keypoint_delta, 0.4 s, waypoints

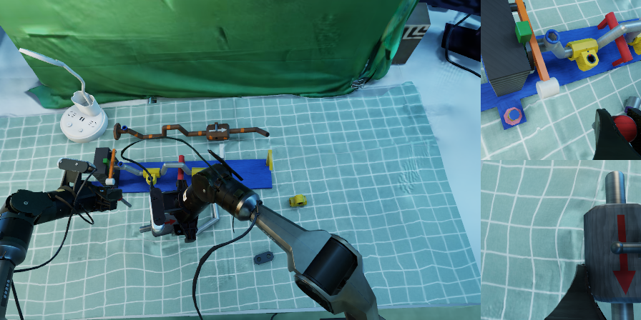R -145 788 213, -45 89 -13, -22 3 98, 52. L -291 754 273, 42 79 46, 90 -30 -31, 18. Camera 902, 1 90 43, 100 -2 0

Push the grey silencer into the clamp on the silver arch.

R606522576483496520499496498 L584530560540480456576479454
